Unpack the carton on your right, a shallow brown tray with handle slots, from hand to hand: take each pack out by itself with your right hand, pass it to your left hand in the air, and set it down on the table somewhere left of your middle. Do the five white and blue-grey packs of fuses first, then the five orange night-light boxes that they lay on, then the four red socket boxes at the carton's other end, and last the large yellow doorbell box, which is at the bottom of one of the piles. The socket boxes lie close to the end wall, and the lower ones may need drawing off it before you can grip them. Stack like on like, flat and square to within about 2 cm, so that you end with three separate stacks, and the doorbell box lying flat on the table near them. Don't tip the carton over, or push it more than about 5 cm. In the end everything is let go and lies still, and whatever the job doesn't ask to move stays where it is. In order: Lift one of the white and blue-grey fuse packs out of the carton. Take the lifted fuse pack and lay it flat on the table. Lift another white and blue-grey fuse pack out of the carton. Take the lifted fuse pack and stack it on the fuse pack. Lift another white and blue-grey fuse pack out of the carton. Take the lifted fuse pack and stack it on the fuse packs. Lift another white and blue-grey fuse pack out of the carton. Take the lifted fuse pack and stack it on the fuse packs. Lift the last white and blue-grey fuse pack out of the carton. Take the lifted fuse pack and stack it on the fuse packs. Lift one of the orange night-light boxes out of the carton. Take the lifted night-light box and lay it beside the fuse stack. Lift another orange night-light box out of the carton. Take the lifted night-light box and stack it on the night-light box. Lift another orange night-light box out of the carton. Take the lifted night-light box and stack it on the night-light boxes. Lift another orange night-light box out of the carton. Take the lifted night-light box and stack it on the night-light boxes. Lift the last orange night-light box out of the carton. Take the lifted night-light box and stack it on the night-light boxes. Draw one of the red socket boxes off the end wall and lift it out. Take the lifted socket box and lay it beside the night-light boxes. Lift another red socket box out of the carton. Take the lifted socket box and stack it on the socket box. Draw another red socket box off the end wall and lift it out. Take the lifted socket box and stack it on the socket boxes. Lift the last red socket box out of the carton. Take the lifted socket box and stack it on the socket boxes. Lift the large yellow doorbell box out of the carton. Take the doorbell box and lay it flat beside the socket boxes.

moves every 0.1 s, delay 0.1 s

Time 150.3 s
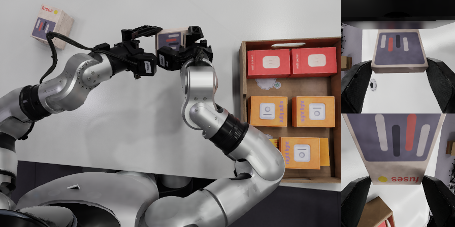C582 R491662303492578562512439578059e523634237 L476659297561563548490567426057e407631258

R508503500499500500516 L492498499499499500490
R515507498 L485496499499498499490
R527508489496500500500 L472496501497492494490
R534507480494500500500 L463498502494488490490
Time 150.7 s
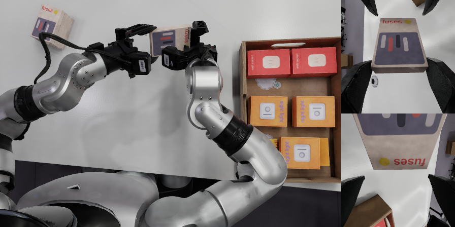C582 R494663303492578562512439578077e525633234 L472658297560562550492567426057e404632257

R543503468492499499500 L449497508492480484490
R545500461491498499500 L441495512491475480490
R549497457490498499500 L435494515490471478490
R549495457490498500500 L433493516490470478490
